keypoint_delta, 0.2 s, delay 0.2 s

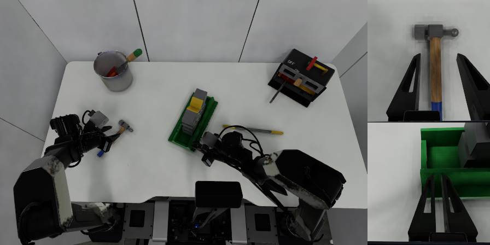R 27 786 245, -79 46 40, 46 0 89, 11. L -271 768 290, 43 71 56, 79 0 -61, 43. Camera 824, -2 92 39, 100 2 0

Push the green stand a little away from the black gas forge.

R540498535503504503499504495 L500500500504500497496500503
